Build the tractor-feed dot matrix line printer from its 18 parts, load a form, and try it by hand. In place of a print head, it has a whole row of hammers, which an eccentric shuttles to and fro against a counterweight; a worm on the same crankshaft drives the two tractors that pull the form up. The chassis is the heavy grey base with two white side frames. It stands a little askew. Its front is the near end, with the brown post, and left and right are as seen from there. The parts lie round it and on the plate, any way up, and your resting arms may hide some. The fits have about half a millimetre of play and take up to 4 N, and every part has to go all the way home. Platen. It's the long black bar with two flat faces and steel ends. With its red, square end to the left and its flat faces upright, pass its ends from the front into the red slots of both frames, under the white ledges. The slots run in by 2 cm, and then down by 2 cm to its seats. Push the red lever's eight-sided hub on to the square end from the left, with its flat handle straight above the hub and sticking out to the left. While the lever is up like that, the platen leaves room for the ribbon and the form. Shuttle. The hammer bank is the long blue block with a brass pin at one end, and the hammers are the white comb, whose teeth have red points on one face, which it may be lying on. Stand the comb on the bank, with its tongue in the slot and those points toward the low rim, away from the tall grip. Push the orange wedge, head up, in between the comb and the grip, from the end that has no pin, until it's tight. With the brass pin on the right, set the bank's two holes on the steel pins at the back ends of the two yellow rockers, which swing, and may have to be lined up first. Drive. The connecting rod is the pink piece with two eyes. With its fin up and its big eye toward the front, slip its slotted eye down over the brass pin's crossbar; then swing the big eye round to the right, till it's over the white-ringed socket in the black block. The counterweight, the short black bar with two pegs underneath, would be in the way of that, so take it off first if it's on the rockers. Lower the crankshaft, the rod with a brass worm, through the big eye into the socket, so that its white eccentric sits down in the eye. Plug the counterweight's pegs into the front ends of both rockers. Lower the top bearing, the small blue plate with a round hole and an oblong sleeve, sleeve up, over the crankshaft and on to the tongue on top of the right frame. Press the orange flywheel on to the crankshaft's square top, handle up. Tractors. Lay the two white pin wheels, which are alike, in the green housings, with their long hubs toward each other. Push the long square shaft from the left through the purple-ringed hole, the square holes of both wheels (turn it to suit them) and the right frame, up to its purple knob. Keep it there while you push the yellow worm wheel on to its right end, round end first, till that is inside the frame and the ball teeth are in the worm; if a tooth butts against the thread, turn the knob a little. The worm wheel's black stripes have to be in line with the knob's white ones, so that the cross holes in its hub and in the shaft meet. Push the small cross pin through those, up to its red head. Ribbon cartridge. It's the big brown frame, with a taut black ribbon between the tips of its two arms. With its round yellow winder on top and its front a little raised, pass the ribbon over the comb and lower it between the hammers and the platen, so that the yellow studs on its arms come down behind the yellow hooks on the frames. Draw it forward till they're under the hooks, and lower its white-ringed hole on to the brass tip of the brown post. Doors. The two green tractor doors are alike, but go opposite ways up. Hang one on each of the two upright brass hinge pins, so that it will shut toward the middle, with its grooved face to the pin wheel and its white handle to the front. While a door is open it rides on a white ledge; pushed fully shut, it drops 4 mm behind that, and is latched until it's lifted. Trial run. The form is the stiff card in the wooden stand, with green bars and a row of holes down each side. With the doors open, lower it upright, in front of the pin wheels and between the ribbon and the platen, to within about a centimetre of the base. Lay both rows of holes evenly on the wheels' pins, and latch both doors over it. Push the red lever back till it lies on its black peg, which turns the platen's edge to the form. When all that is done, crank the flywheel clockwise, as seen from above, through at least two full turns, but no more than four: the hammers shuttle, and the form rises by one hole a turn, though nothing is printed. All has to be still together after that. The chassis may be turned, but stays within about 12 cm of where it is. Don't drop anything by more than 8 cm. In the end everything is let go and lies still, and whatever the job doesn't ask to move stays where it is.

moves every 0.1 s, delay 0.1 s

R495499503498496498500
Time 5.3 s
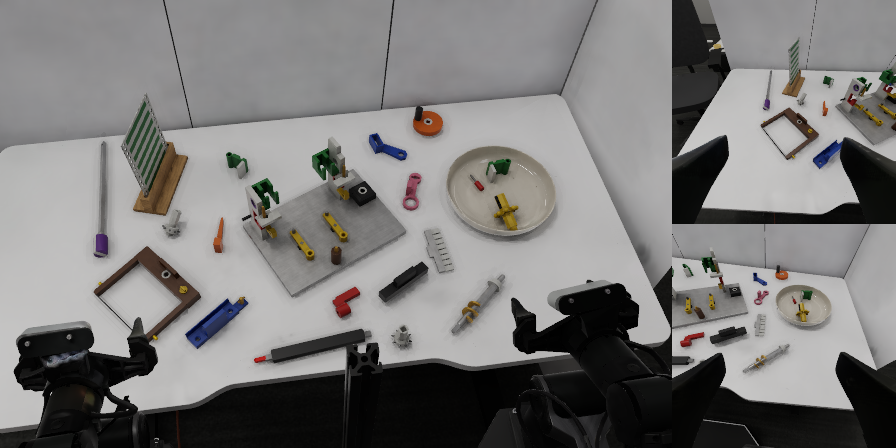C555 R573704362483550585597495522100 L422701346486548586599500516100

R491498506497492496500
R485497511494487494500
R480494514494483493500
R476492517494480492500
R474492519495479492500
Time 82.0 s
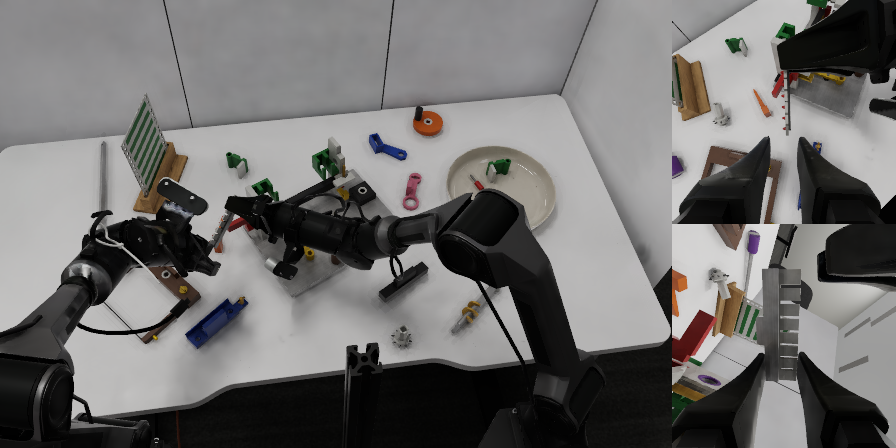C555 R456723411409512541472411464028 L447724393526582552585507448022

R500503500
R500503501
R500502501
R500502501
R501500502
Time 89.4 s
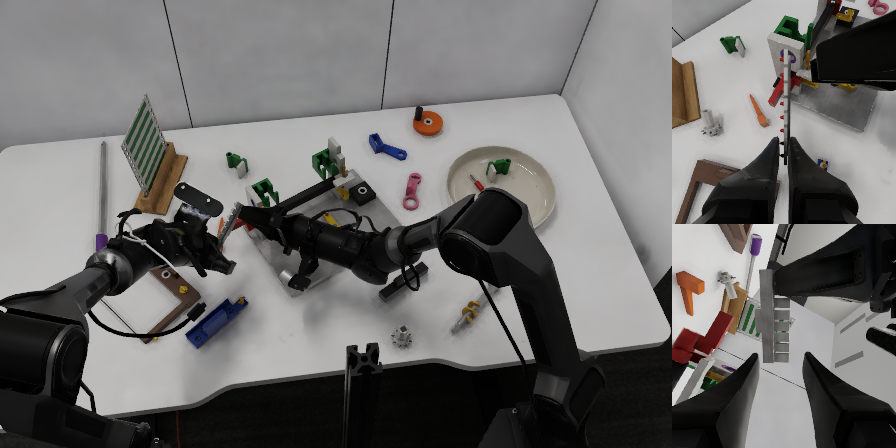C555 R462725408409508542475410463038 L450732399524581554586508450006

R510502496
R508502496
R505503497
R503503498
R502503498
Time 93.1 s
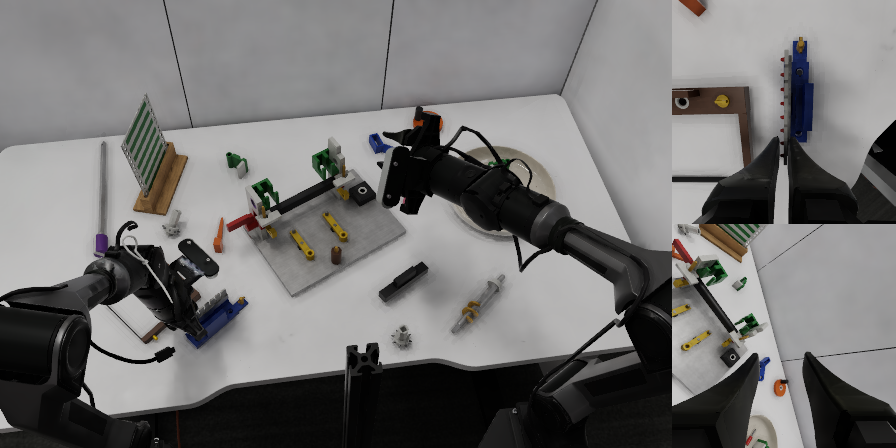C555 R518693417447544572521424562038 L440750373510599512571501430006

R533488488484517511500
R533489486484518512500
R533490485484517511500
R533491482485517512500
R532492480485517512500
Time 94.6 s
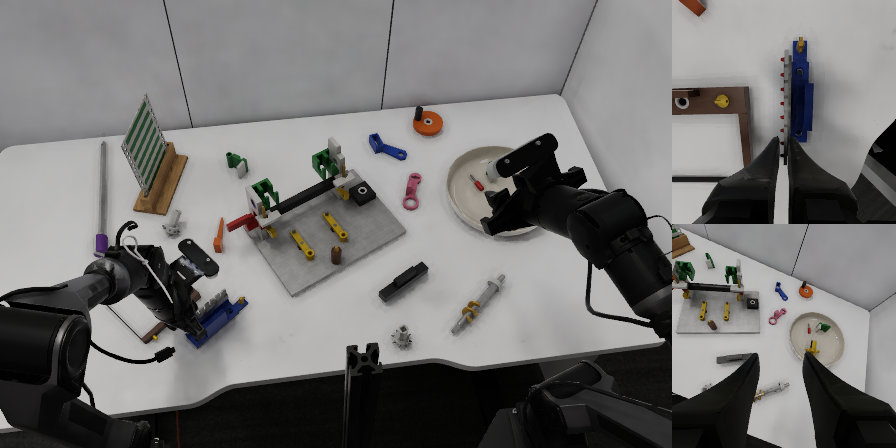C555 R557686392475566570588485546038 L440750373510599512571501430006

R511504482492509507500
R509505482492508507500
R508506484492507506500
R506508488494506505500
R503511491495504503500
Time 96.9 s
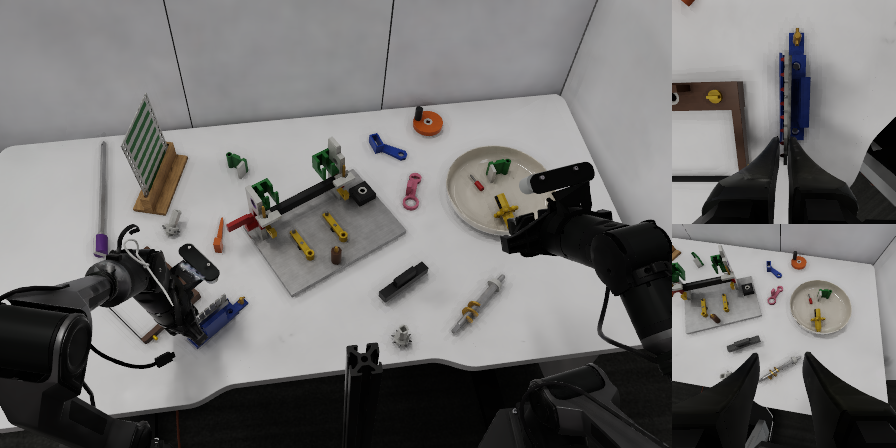C555 R564690383478571567595502530038 L440752371510599510571500430006

L502502503
L502502503
L502501502
hold
hold
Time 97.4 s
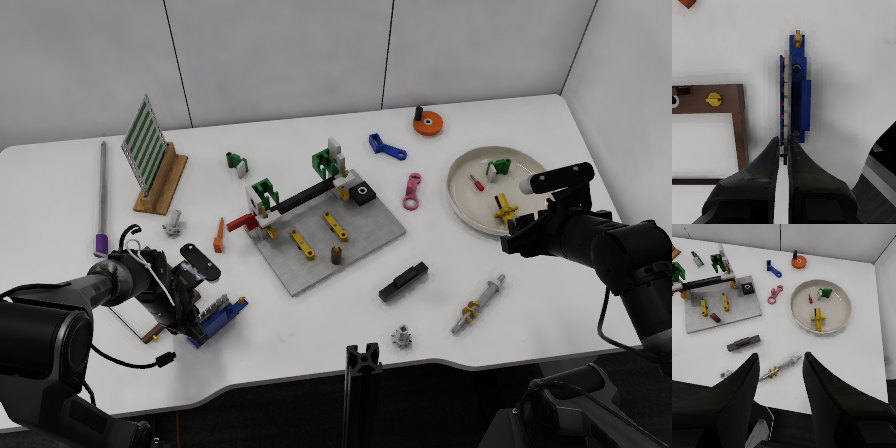C555 R564691383478571567595502530038 L440752372510599511571501430006

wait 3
L500502501500499500495
L501503502501499500495
L501502502
L500501501
hold
hold
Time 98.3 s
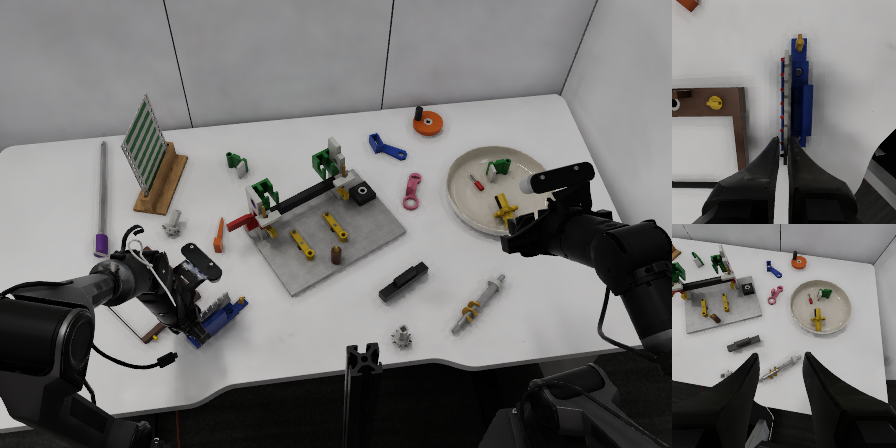C555 R564690383478571567595502530038 L440753373510599512572502430006

L500503499
L500504500
L500505500
L500504500
L500506500
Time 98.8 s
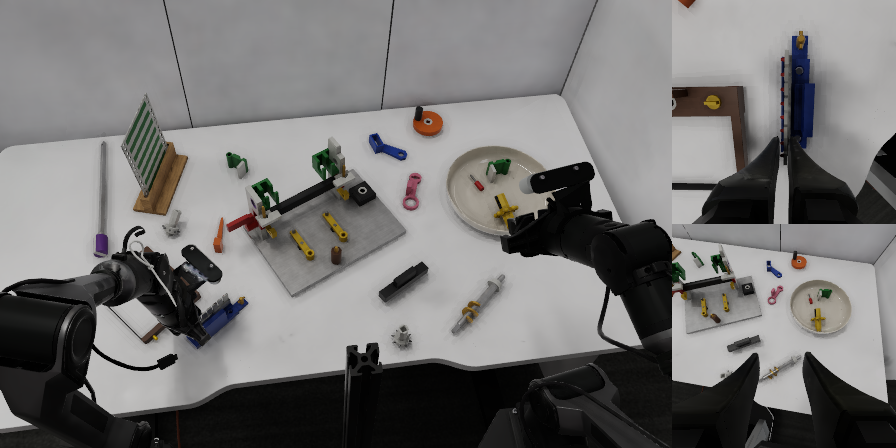C555 R564690383478571567595502530038 L440754372509599512572502431006

L499507500499500500495
L499505500
L499502500
L499502500
hold
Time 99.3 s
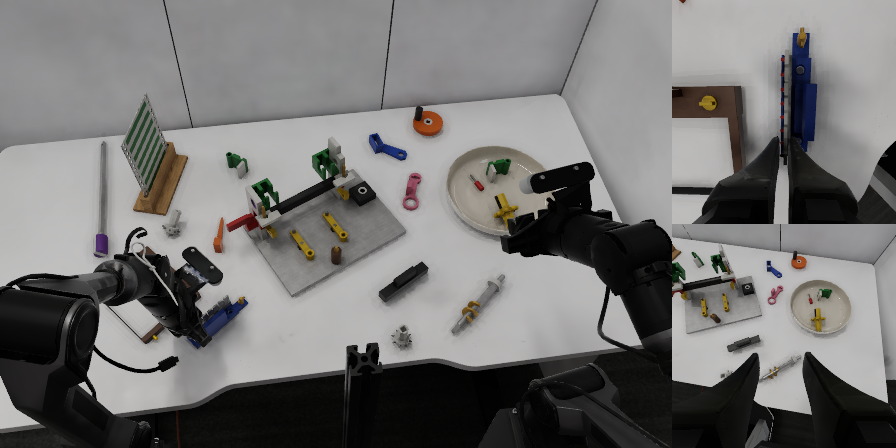C555 R564690383478571567595502530038 L440755373509599512572501431006

hold
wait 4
L500501499
L500500500500500500495
L500500500500500500514
L500500500500500500509
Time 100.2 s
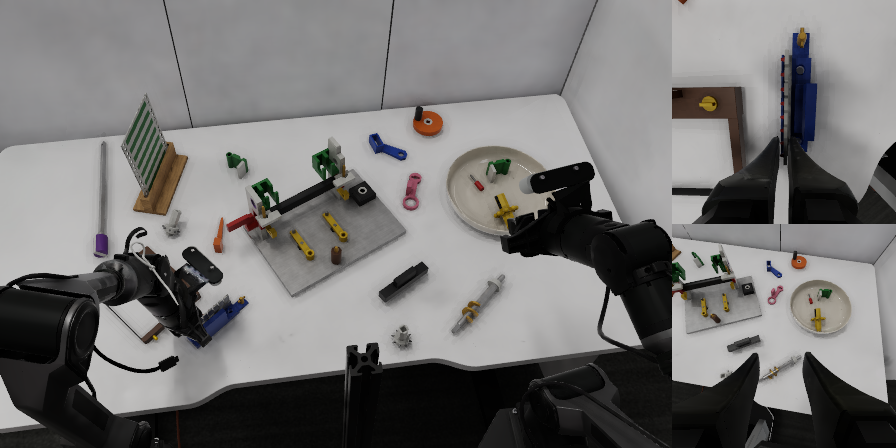C555 R564690383478571567595502530038 L440756373509599512572501431007

L500500500500500500506
hold
L500498501
L500498501
L498486500
L497475499
L498465501500497499500
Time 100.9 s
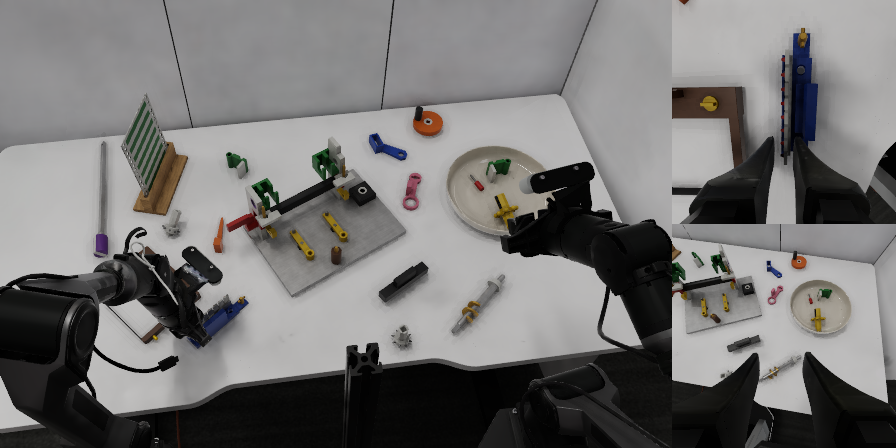C555 R564690383478571567595502530038 L440754373510599512572502431015

L498460502499494499500
L500467508497487498500
L501476511496481498500
L501484514495478497500
L501488516495476497500
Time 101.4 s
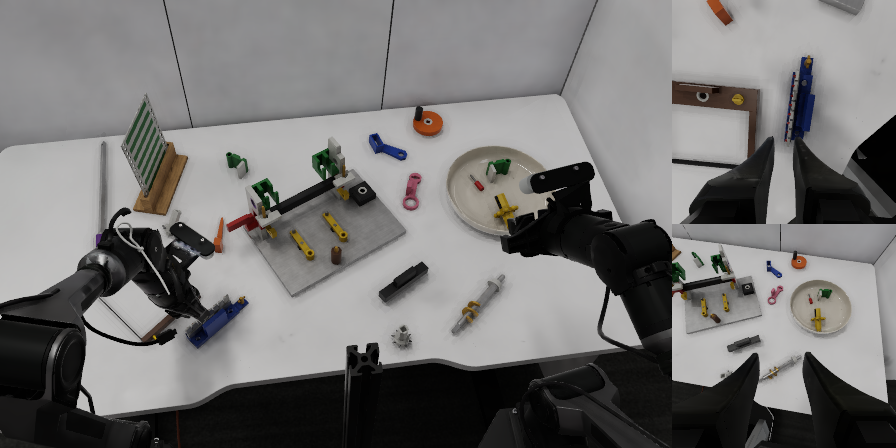C555 R564690383478571567595502530038 L440742376511599512581498442015

L501492516494476497518
L502493515494476497518
L502494515494476497509
L502494515495476497500
L501495516495476497500
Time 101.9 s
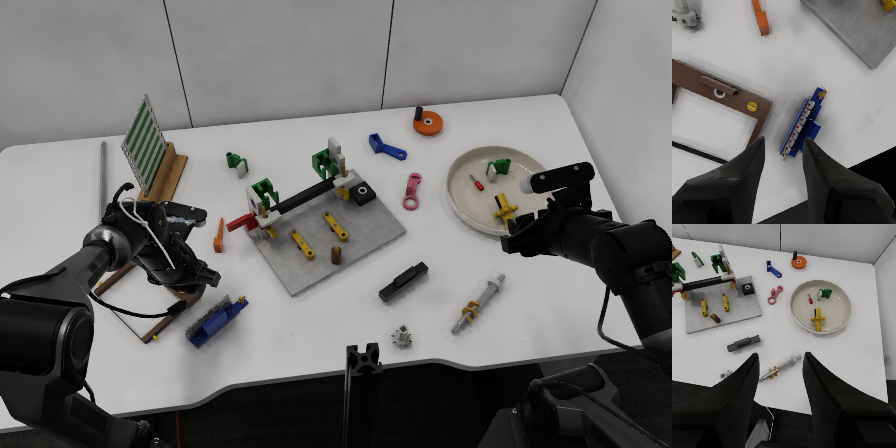C555 R564690383478571567595502530038 L441739383512599510594492468032

L501495516494475497500
L502496516494475497500
L502496516494475497500
L502497516494476497500
L502497516494476497500
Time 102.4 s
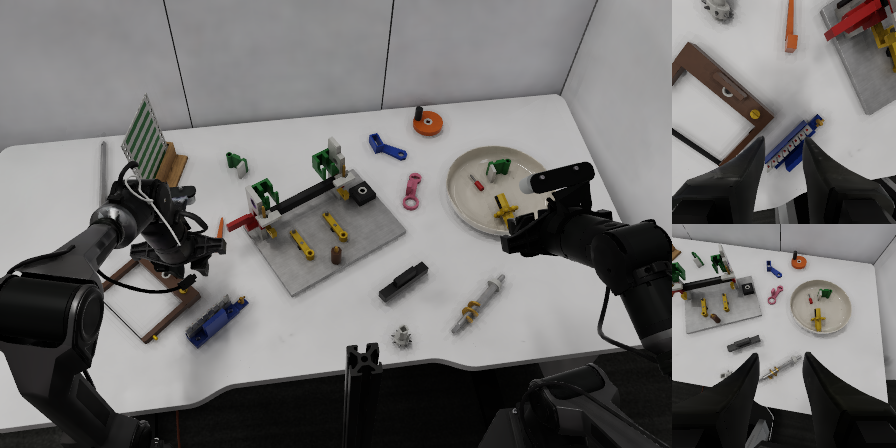C555 R564690383478571567595502530038 L442738391513599508599486505032

L502497515494476498500
L502497515494475497500
L502498515494475497500
L502498515494475497500
L503499515494475498500
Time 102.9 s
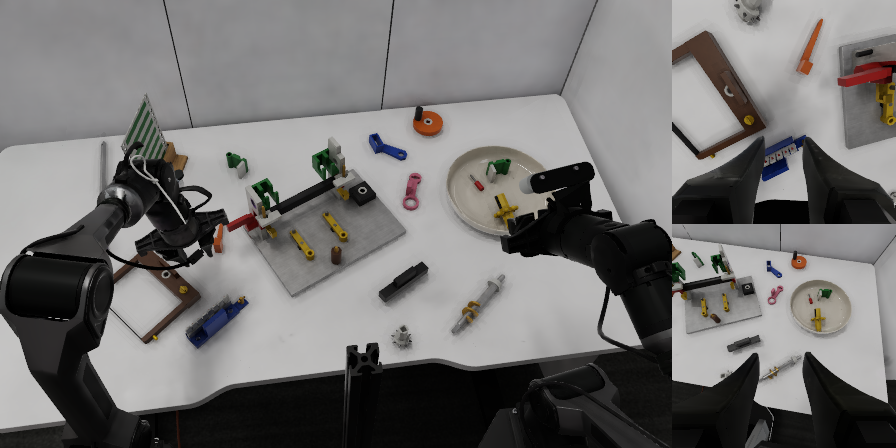C555 R564690383478571567595502530038 L442737398514599506591484538032

L503499515494475498500
L502500515494476498500
L501500515494476498500
L502500514494476498500
L502500514494475498500
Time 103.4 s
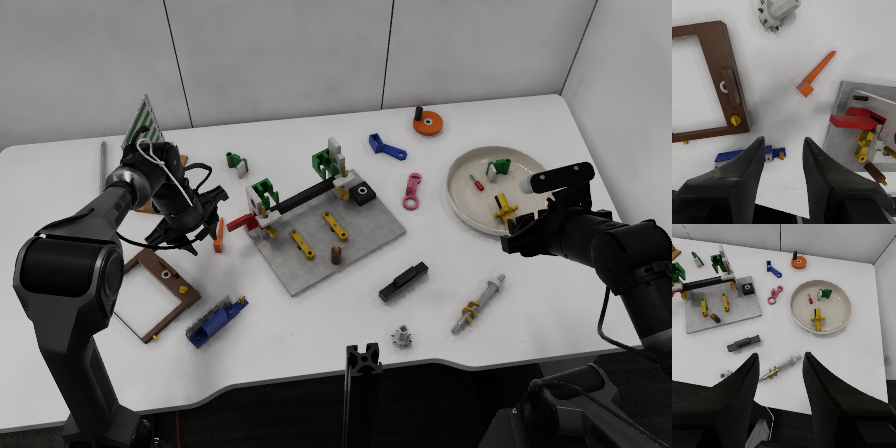C555 R564690383478571567595502530038 L442738404515599504574486566032

L502501514494475498500
L502502514493475497500
L501502513493476498500
L501503513493476498500
L501503513493475498500
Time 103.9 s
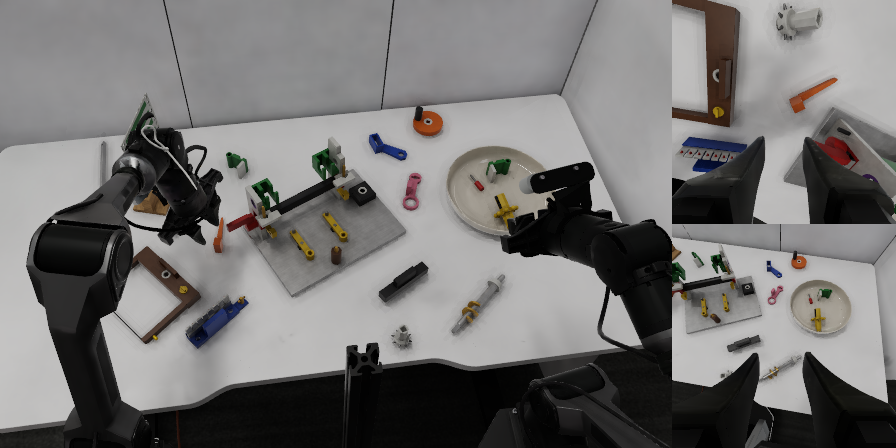C555 R564690383478571567595502530038 L443739410517599502547490587032

L502504513494475498500
L502507512494476498500
L502509511494478499500
L501506507495485499500
L500506504496490500500
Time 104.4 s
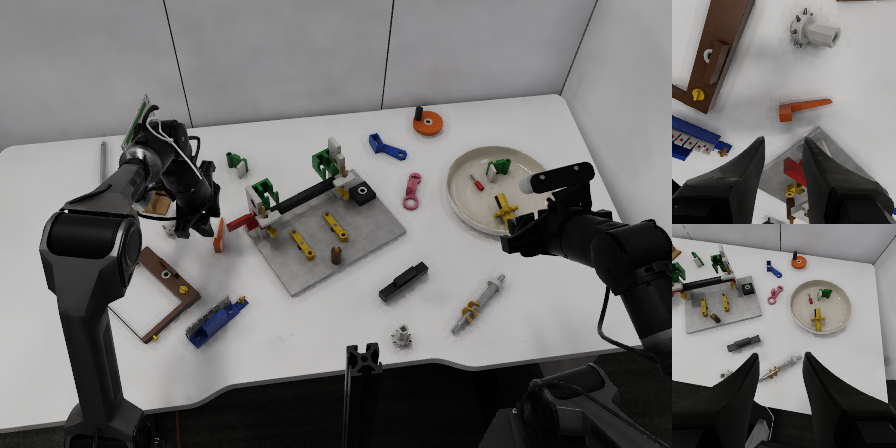C555 R564690383478571567595502530038 L443743416518598501518496598032

L500506501497494500500
L500507501498495500500
L500508501499496500500
L500508501499496500500
L500509501499496500500
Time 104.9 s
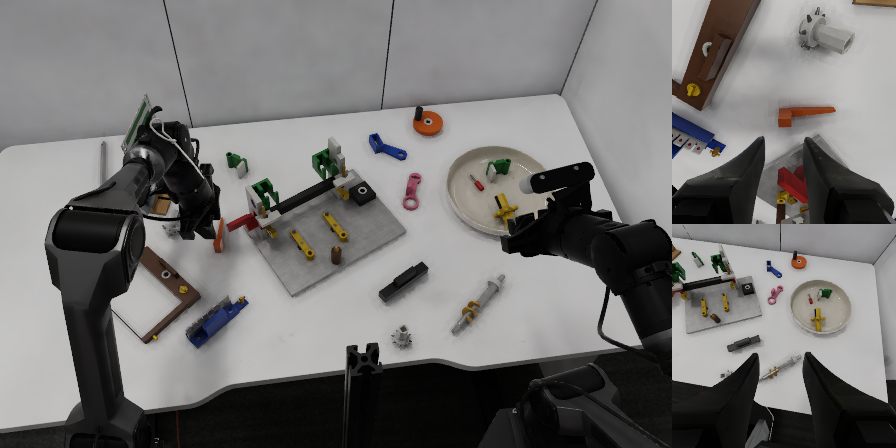C555 R564690383478571567595502530038 L443746416518598499511499599032

L500508500499497500500
L500505500
L500502500
hold
hold
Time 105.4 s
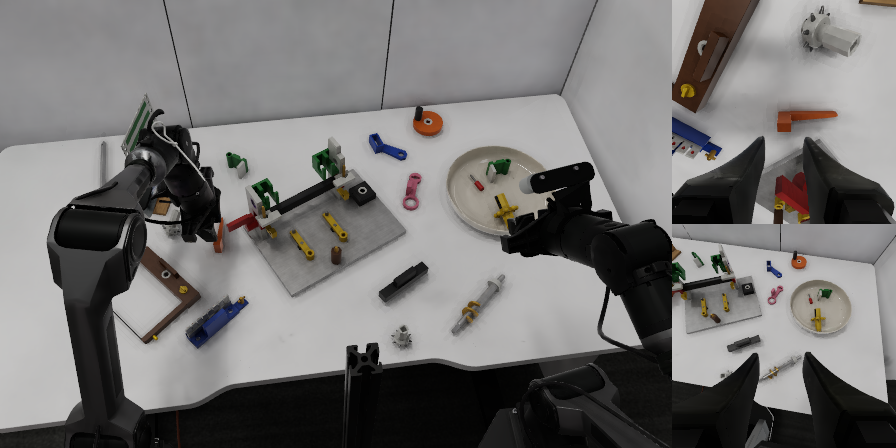C555 R564690383478571567595502530038 L443748416518598499509499600032

L503509499
L505515499
L504515499
L504515499
L505513500
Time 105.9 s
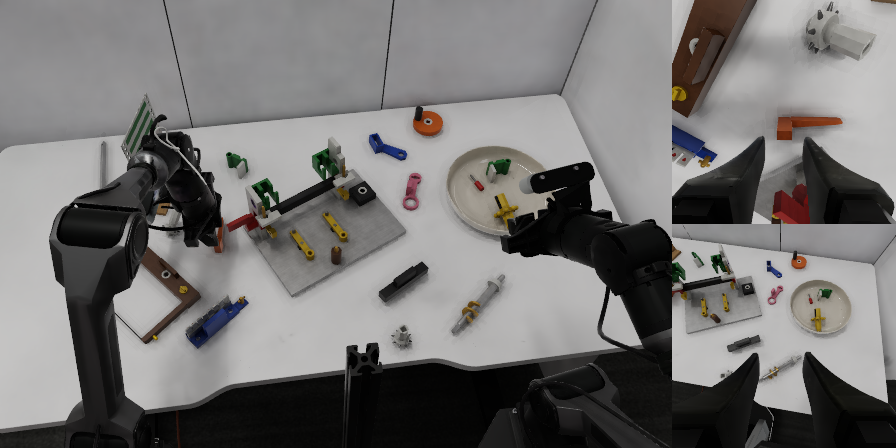C555 R564690383478571567595502530038 L443752416518598499507500600032

L505512500
L505509499
L504508499
L504508499
L504508499500502500500
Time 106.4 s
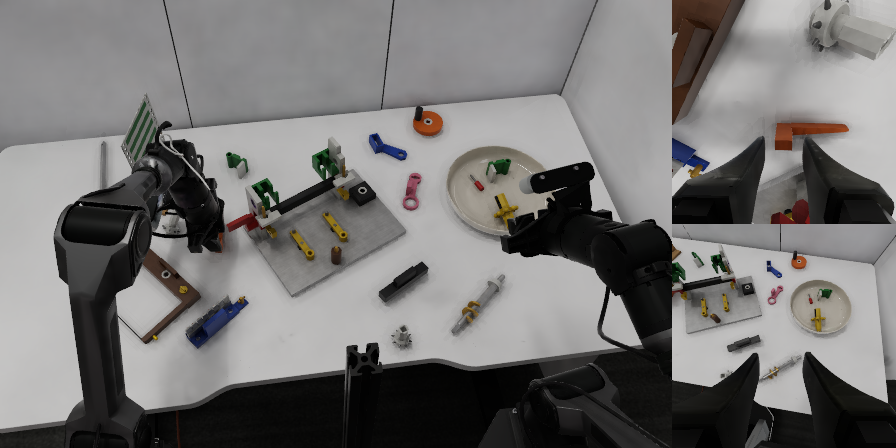C555 R564690383478571567595502530038 L444756416518598499507500600032

L505509499
L504507499
L504504499
L503502499
L503501499
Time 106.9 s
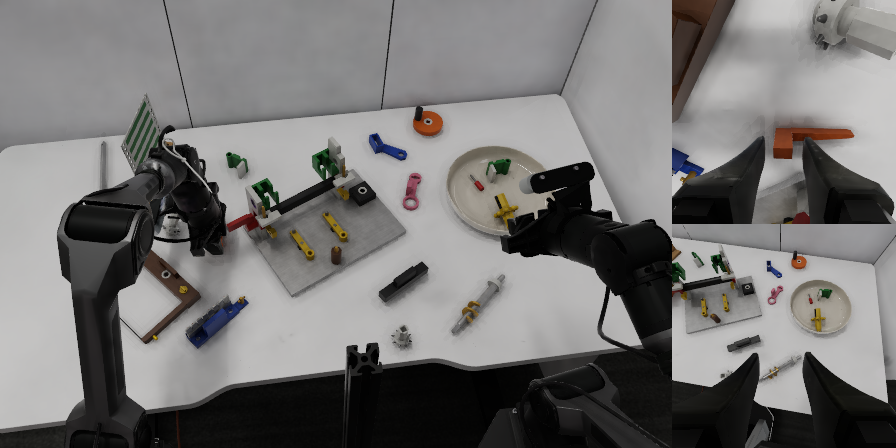C555 R564690383478571567595502530038 L444759416518598499506500600032

L503500499
L503500499
L502500499
hold
hold
hold
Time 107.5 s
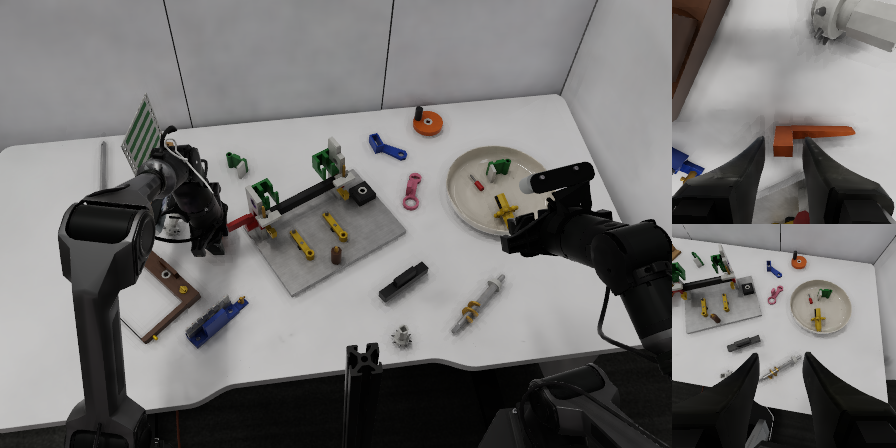C555 R564690383478571567595502530038 L445759416518598499508500600032

L500500500500500500468
L500500500500500500468
L500500500499500500482
L500500500500500500485
L500500500500500500485
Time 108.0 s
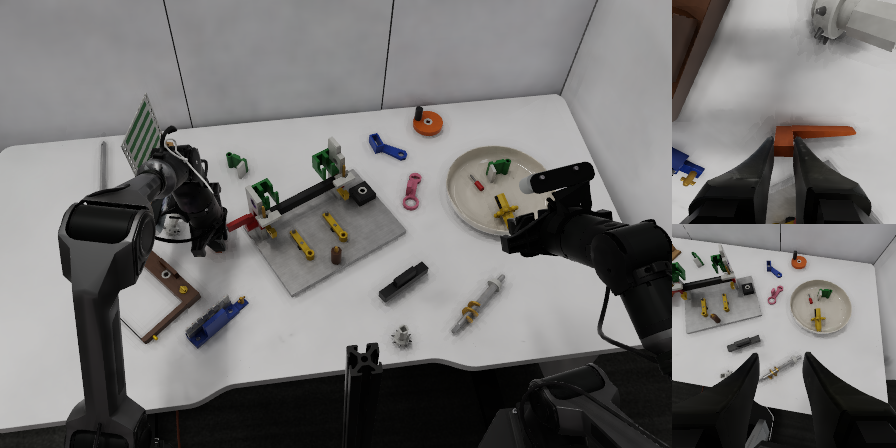C555 R564690383478571567595502530038 L445759416518598499508500600015

L500500501500500500485
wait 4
R492498507497501503500 L498488502501499500490
R485496513494502507500 L496475503
R477496519491504511500 L493463505503498500490
R473496522490506511500 L489453507506498500490
R474497519491505511500 L489457506506498500490
R474498519491506510500 L487458499506500501490
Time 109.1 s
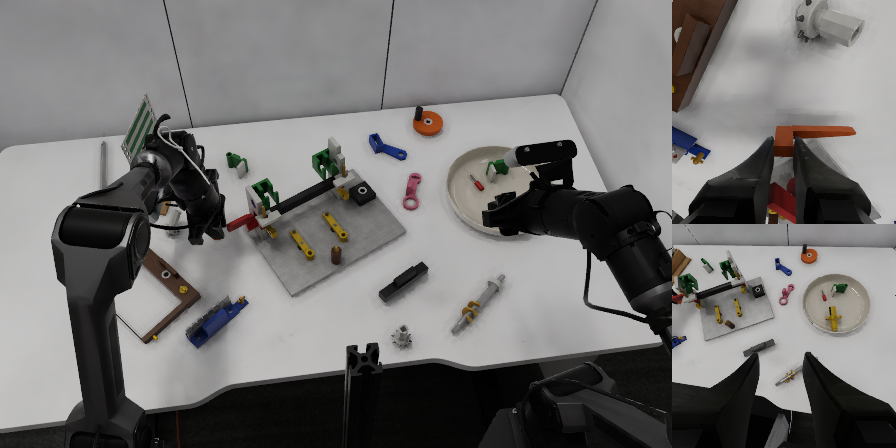C555 R556690388472576559596515525038 L445749418520598503508496600015

R473499521491506509500 L486457493505502502490
R471499520491506510500 L486458490505503502490
R469502519491506509483 L488467477503507502490
R465504519490507509483 L491476465501510503490
R468503517492506509491 L493484463500511503490
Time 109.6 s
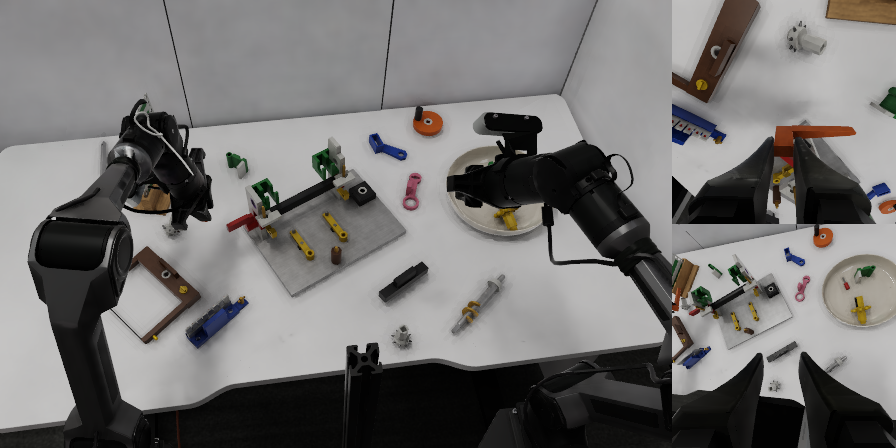C555 R545691396469581549595528514027 L442734415519598509512489599015

R467504517492507508500 L492492460499512503490
R465506517491507508500 L493496457499513503490
R467506514492506507500 L494498461499512503490
R466509513492507507500 L495501461499512503490
R463511512491507506500 L496503460499513502490
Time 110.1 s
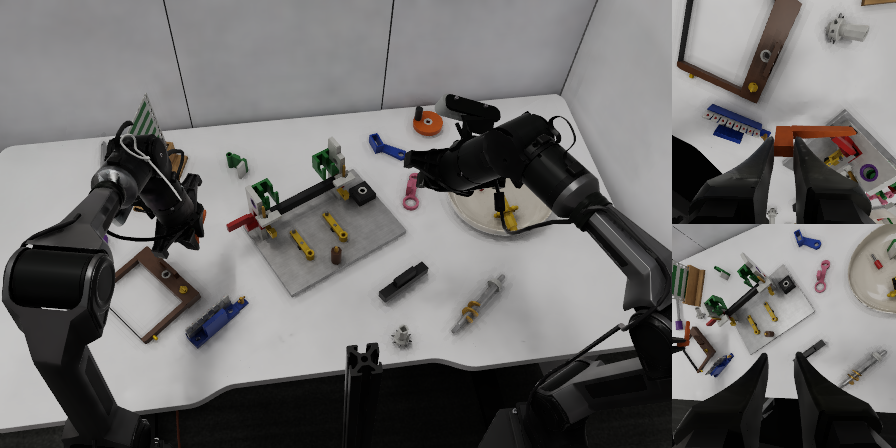C555 R531695403466585540593537501022 L440732399518598503528492596016

R466510511492506506500 L496504462499512502490
R465512509492507506500 L496505463500512502490
R463514508492507505500 L495507462500512502490
R465513507492507505500 L495507465500511502490
R465515505492507505500 L495509464500512502490
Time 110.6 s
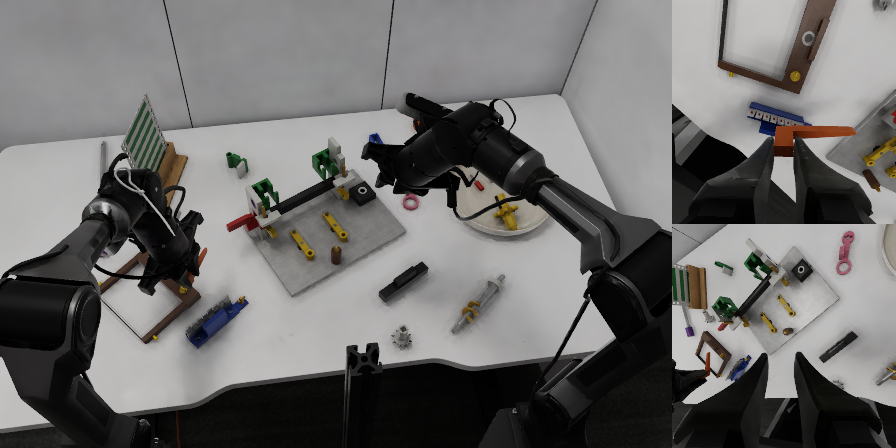C555 R516702406465588532590541487022 L440735382517598496543496590016

R464516504492507504500 L494511463500512502490
R466515503493506504500 L494511465500512501490
R466517501492506504500 L493513465499512501490
R465519500492507503500 L492515465499512501490
R466518499493507503500 L491515467499510501490
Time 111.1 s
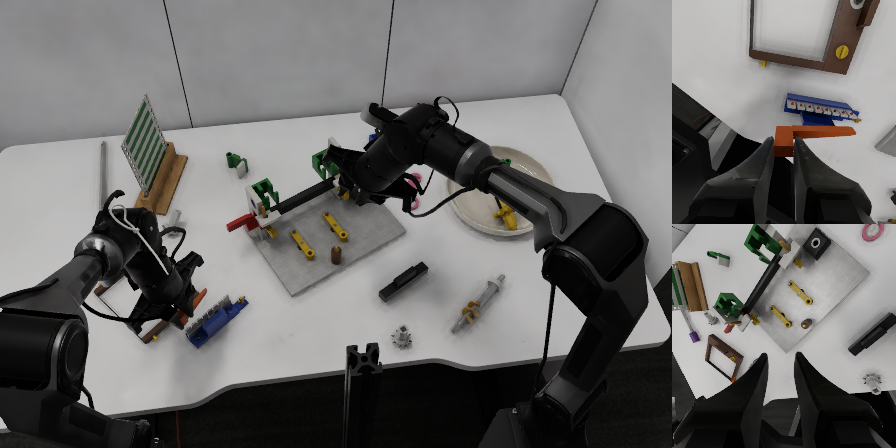C555 R503710407465591524587541474022 L438740367516598491557499582016

R466520497493507503500 L489519473500510501490
R466521496493507502500 L488523477500509501490
R468520495493507502500 L488524482500509500490
R469521493493507502500 L487522493501506500490
R469523492493507502500 L487521503501503501490
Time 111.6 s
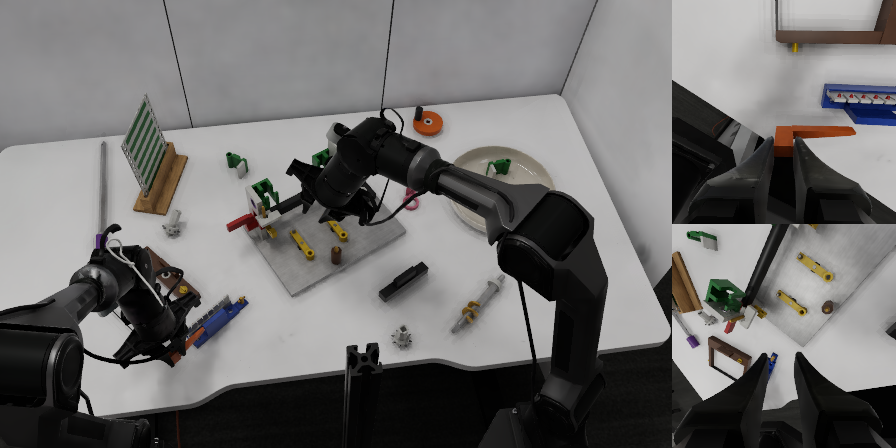C555 R489720405467593517584537461022 L435748356514598486568500574016

R470522492493507502500 L488520508
R470523490493507501500 L491513505
R470524489493507501500 L494507501
R472523488494507501500 L497503499
R473525486494507500500 L498502497
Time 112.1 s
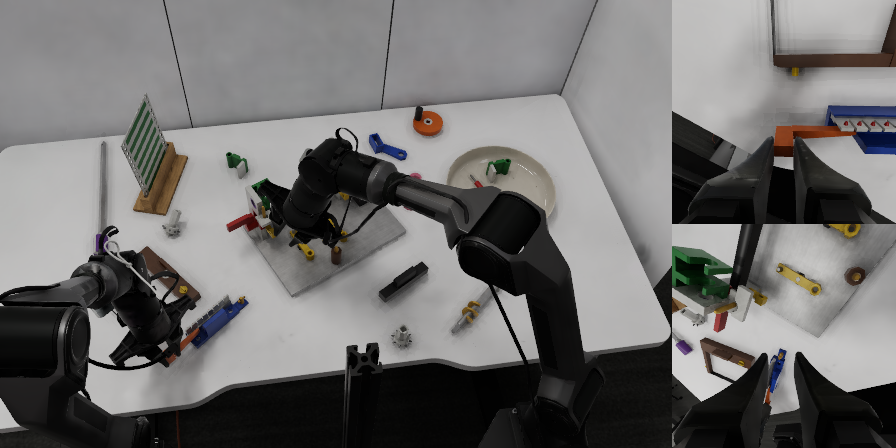C555 R478732401469594510580532450022 L432753359514598488569499572016

R473526485494507500500 L498502497
R474525486494507500500 L497501497
R477524486495507500500 L498501497
R480521487495506500500 L499501498
R483517488496505501500
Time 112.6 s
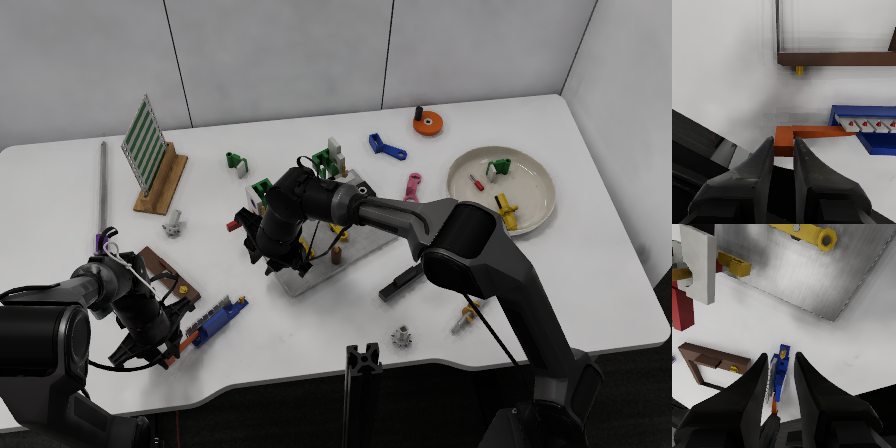C555 R469743395472596505576526441022 L432754358514598487569500573016

R485513490497504501500
R490508494498503501500
R491505495499503501500
R492504496499503501500
R493504495499503501500
